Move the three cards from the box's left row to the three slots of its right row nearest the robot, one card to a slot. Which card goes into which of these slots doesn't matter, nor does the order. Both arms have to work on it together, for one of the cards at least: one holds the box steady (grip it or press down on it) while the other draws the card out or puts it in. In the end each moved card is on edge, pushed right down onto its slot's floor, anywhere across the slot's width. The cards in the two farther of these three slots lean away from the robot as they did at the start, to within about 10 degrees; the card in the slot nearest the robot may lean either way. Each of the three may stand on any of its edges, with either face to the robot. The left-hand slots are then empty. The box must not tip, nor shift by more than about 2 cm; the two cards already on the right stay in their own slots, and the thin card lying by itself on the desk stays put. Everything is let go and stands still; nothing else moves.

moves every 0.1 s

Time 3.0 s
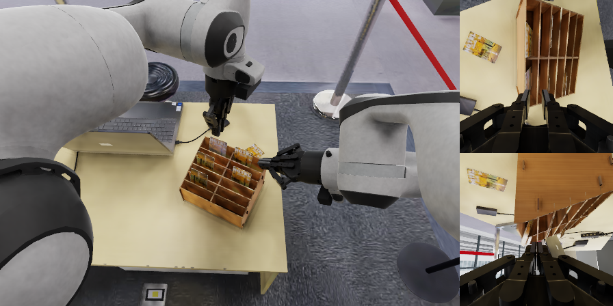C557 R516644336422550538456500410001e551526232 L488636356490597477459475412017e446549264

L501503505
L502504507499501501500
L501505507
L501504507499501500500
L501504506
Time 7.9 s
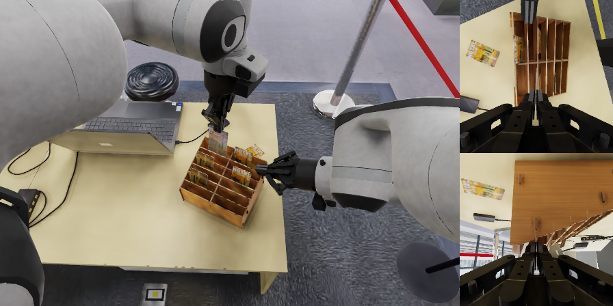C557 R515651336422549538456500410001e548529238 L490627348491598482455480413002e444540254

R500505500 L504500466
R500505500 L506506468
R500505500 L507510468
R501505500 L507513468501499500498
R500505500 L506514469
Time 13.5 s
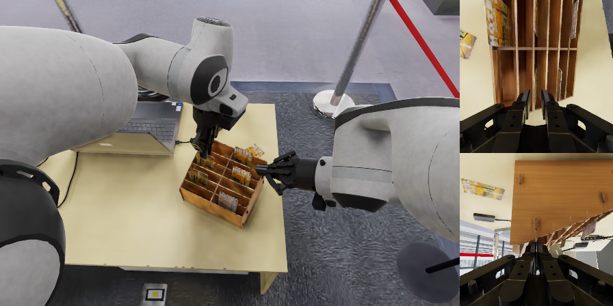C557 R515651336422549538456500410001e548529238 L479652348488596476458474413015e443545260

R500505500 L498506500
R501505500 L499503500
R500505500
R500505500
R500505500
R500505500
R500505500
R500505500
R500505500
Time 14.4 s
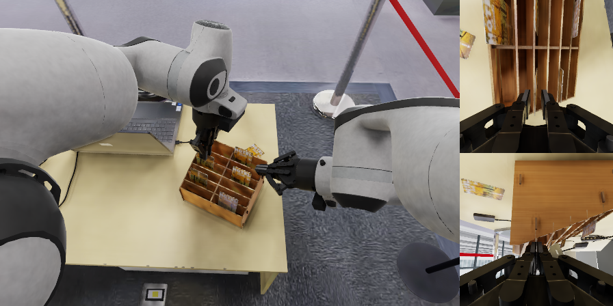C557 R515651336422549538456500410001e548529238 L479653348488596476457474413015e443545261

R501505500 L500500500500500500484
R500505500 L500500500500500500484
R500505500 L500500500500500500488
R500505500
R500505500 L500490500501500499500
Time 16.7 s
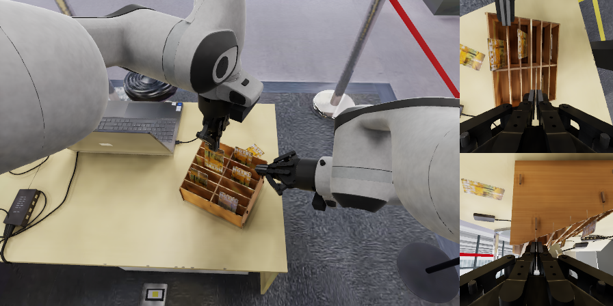C557 R515651336422549538456500410001e548529238 L488632339492598483457481412002e442534247

R500505500 L521501474
R500505500 L521504474
R500505500 L520506474
R500505500 L514516481
R500505500 L508525488
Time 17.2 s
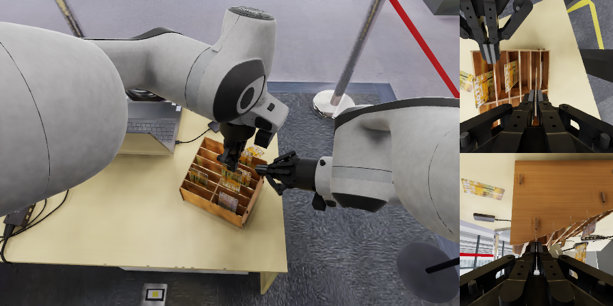C557 R515651336422549538456500410001e548529238 L498637327492598483457481412002e444532242

R501505500 L502532495
R501505500 L500530497499500500497
R500505500 L499516499
R500505500 L499513499
R500505500 L499513499500501501497
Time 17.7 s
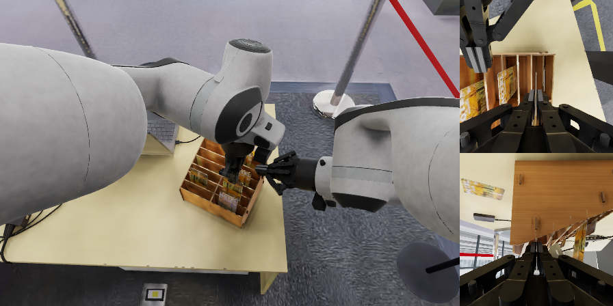C557 R515651336422549538456500410001e548529238 L498648325492598481457480412002e445534246

R501505500 L498517497
R500505500 L499514499499500501497
R500505500 L498509499
R500505500 L499507500
R500505500 L500507500
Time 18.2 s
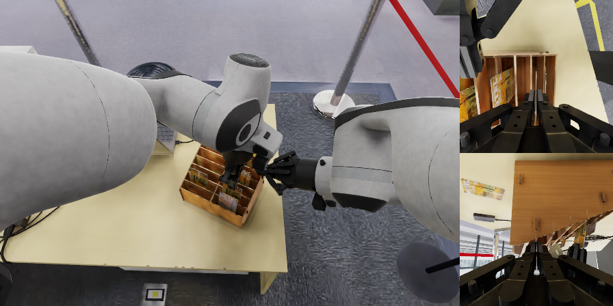C557 R515651336422549538456500410001e548529238 L498654325491598480457478413002e446536248

R501505500 L499507499
R500505500 L499508499
R500505500 L499508500
R500505500 L499505500
R500505500
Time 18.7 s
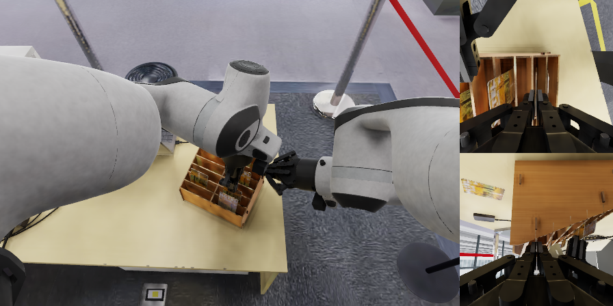C557 R515651336422549538456500410001e548529238 L498657324491598480457478413002e446537249

R501505500
R501505500
R500505500
R500505500
R501505500
R501505500
R500505500
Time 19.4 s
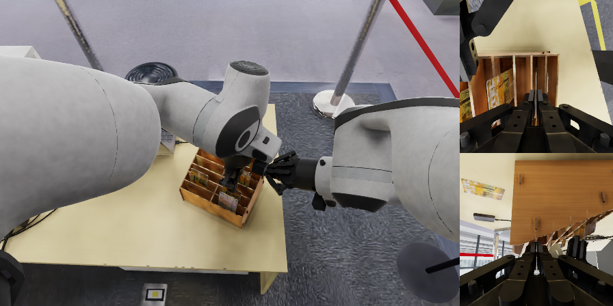C557 R515651336422549538456500410001e548529238 L497657324491598480457478413002e446537249

R500505500 L500499500500500501514
R501505500 L500499500500500501513
R501505500 L501499500500500500511
R500505500 L500500500
R500505500 L501489502
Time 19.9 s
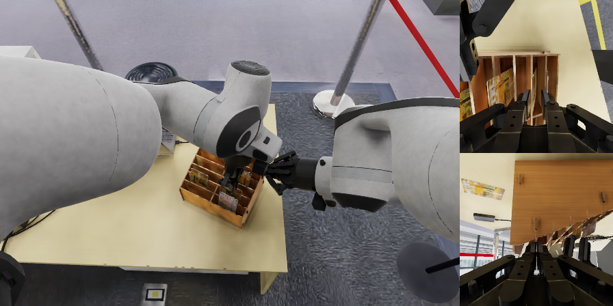C557 R515651336422549538456500410001e548529238 L498657325490598481457478412015e446536249

R501505500 L502479505
R501505500 L490475512499500501500
R500505500 L479482516498500501500
R501505500 L477491516
R501505500 L478498515498500500500
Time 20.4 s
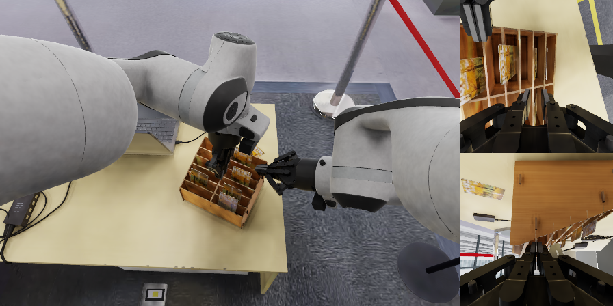C557 R515651336422549538456500410001e548529238 L490648331490597479457477413015e444536248

R501505500 L476502514497501501500
R501505500 L472505517
R500505500 L482503512
R500505500 L490506505
R501505500 L492510502
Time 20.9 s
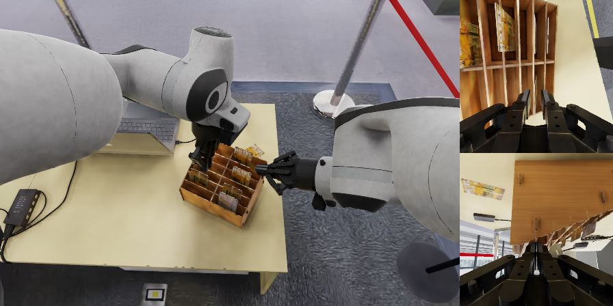C557 R515651336422549538456500410001e548529238 L480650336489597477457474414015e442537252

R501505500 L487513504
R500505500 L489511504
R500505500 L494506503
R501505500 L497506501
R501505500 L498508500
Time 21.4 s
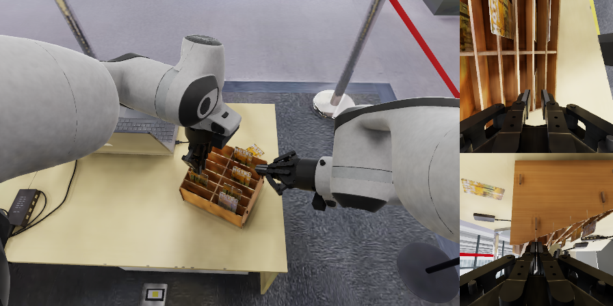C557 R515651336422549538456500410001e548529238 L475654337489597477457474414015e441538253

R501505500 L498509500
R500505500 L498508500
R500505500 L497507500
R501505500 L498506500
R501505500 L499503501
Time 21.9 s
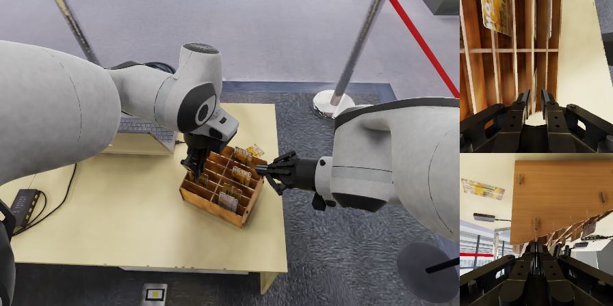C557 R515651336422549538456500410001e548529238 L474658337489597477457474414015e441539254

R501505500
R500505500
R500505500
R501505500
R501505500
R500505500
R501505500
R501505500 L501501499499500501484
R500505500 L502501499499500501484
R501505500 L502500499500500500488
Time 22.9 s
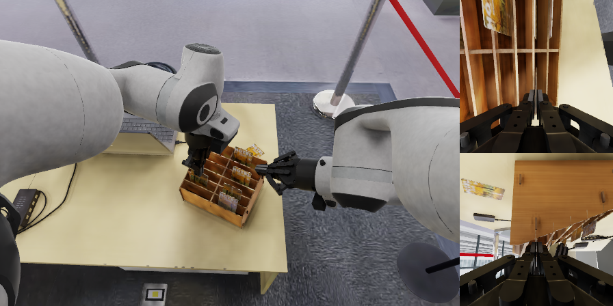C557 R515651336422549538456500410001e548529238 L475658337488596476457474414002e441539254

R501505500
R500505500 L500491499
R500505500 L500483499
R501505500 L500469499502500499497
R501505500 L501463499503500498497
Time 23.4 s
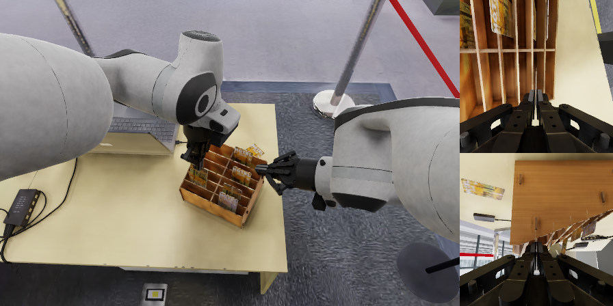C557 R515651336422549538456500410001e548529238 L475649338489597479456477413002e440536251

R500505500 L500461498502499498497
R500505500 L500463498501499499497
R501505500 L500473500501500499497
R501505500 L501480499501500499497
R500505500 L500492498
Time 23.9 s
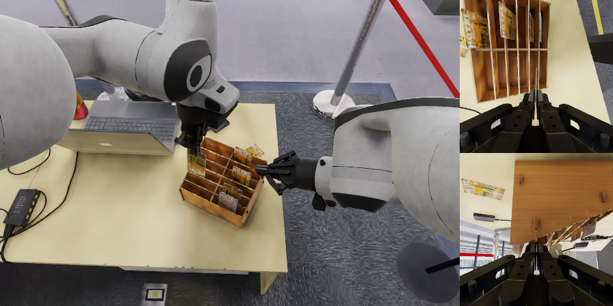C557 R515651336422549538456500410001e548529238 L475634338491598483457480412002e439532243

R500505500 L500498498
R501505500 L501500498
R501505500
R500505500
R500505500
R501505500
R501505500
R501505500
R500505500 L509498498
R500505500 L519496496
R501505500 L530495493
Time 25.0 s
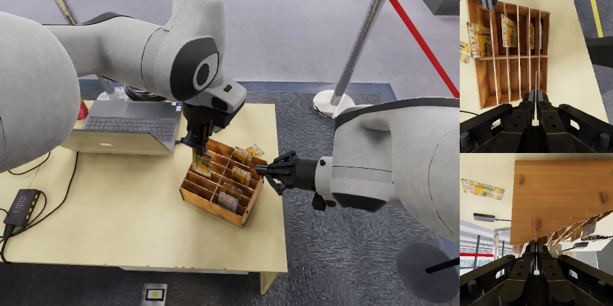C557 R515651336422549538456500410001e548529238 L481632336492598482456480412002e440532243

R501505500 L533496493
R500505500 L530497494
R501505500 L530500494
R501505500 L532502493
R501505500 L530504493
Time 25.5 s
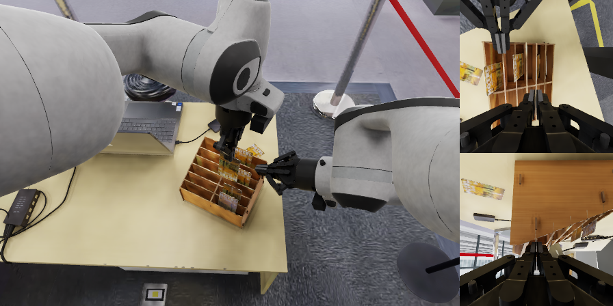C557 R515651336422549538456500410001e548529238 L498632332492598482456480412002e444533245

R500505500 L517514496
R500505500 L506525499
R501505500 L501533500
R501505500 L501531499
R501505500 L500516499
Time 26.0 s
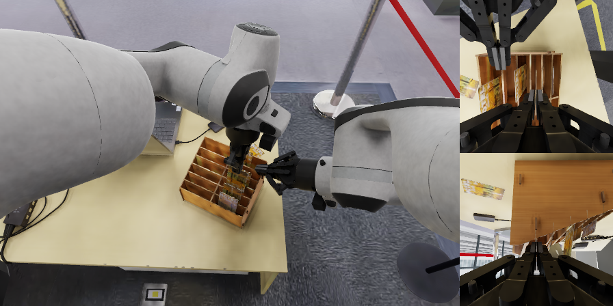C557 R515651336422549538456500410001e548529238 L501644331492598481457480412002e446536249

R500505500 L500512499500500501497
R500505500 L499514499
R501505500 L499518499
R501505500 L499515500500500500497
R500505500 L499509500
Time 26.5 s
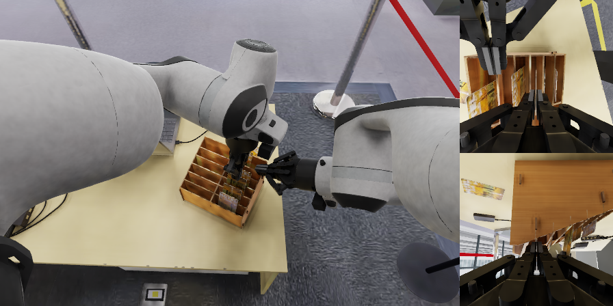C557 R515651336422549538456500410001e548529238 L500651330491598480457478412002e447538251

R500505500 L500507500
R501505500 L500508500
R501505500 L500509500
R500505500 L500509501
R501505500 L500507501
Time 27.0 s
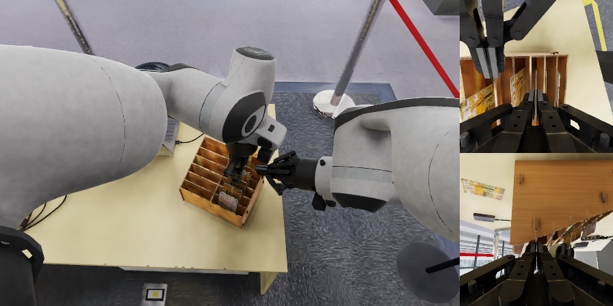C557 R515651336422549538456500410001e548529238 L500654329491598480457478413002e447539252

R501505500 L500504501
R500505500
R500505500
R501505500
R501505500
R500505500
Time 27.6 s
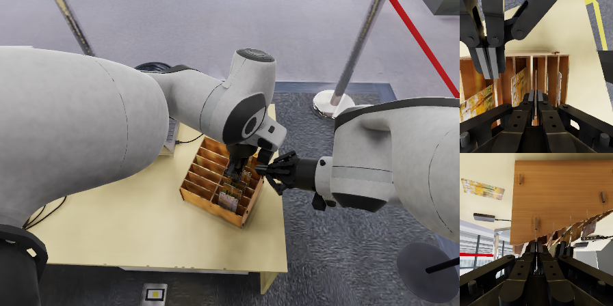C557 R515651336422549538456500410001e548529238 L500655330491598481457479412002e447539252

R500505500
R501505500
R501505500 L500500500499500501514
R500505500 L500500500499500501511
R500505500 L500500500500500500510
R501505500
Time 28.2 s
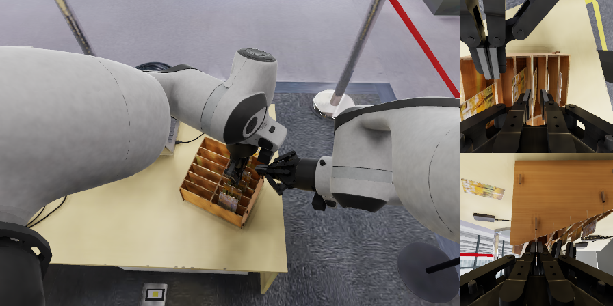C557 R515651336422549538456500410001e549529237 L500655330490598480457478413014e447539252

R505495498 L500489502
R509485496 L502477504
R515469492499500500540 L502460506
R517461490500500500540 L502454506
R518458490500500499540 L495450503499500500540
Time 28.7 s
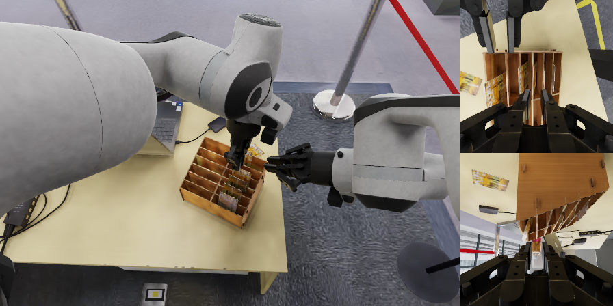C557 R521639333422550538456500410020e554525227 L501638333490598481457479412016e446536248

R517457490499500500540 L488450499499500500540
R513465492499500500540 L487460498499500500540
R511475494500500500540 L492472498499500500540
R504492496500500500540 L498491499499501500540
R501498499500500500532 L500499500499501500539
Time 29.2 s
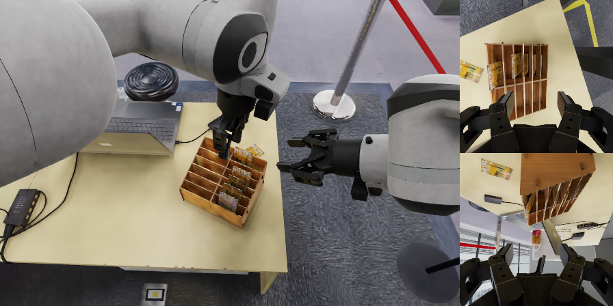C557 R526625330422550538456500410067e559522213 L496623332490598481457478413059e444533244

R499501500500500500523 L500501500499500500530
R500500501500500500513 L500501500500500500521
L500500500500500499511
hold
hold
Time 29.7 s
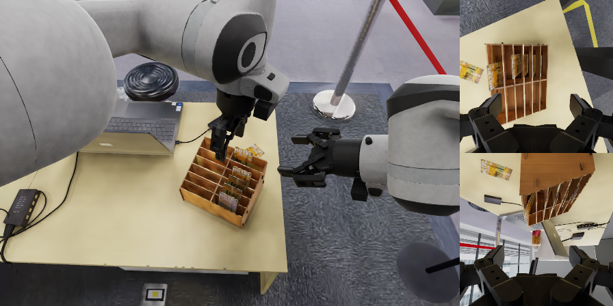C557 R526625330422550538456500410084e559522213 L496623332490598480457478413085e444533244

hold
hold
hold
hold
hold
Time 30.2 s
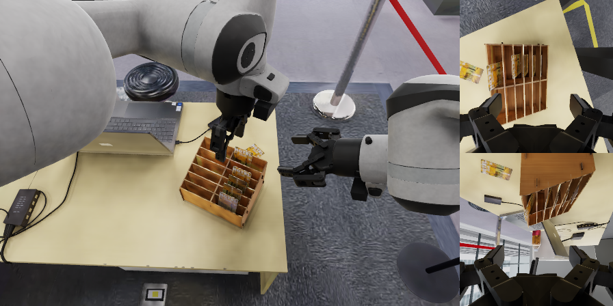C557 R526625331422550538456500410084e559522213 L496623332491598480456478413085e444533244

hold
hold
hold
hold
hold
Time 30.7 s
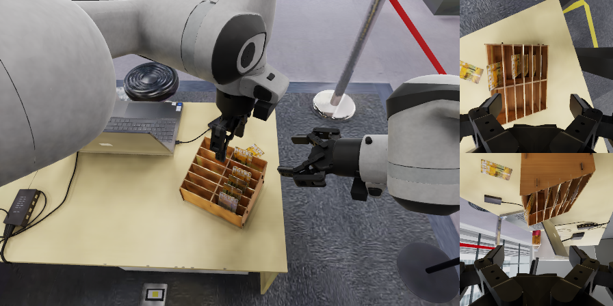C557 R526625331422550538456500410084e559522213 L496623332491598480456478413085e444533244

hold
hold
hold
hold
hold
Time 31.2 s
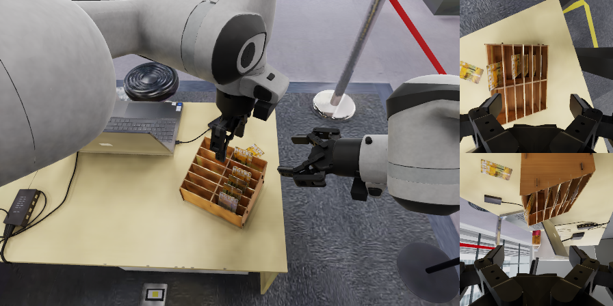C557 R526625331422550538456500410084e559522213 L496623332491598480456478413085e444533244

done
